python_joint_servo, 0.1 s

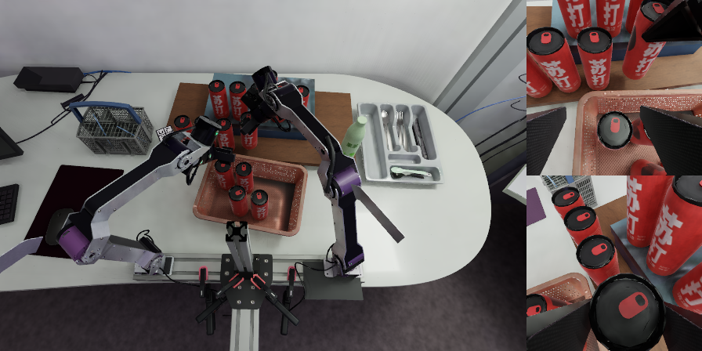R joints 31 118 114 -52 -14 -19, 425 6 220, 32 47 -82, 82 -58 -1, 55. L joints -38 80 70 -45 -17 -21, 309 106 226, 61 -12 -79, -21 -98 -1, 74. Camera -158 -47 940, 47 0 -88, 1 -100 0
right.servo_j([0.542, 2.063, 1.982, -0.916, -0.241, -0.336])
right.gripper.move(0.055)
left.servo_j([-0.671, 1.401, 1.216, -0.778, -0.293, -0.361])
left.gripper.move(0.074)

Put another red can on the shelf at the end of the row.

right.servo_j([0.563, 2.110, 1.992, -0.876, -0.210, -0.305])
right.gripper.move(0.014)
left.servo_j([-0.745, 1.216, 0.976, -0.627, -0.220, -0.231])
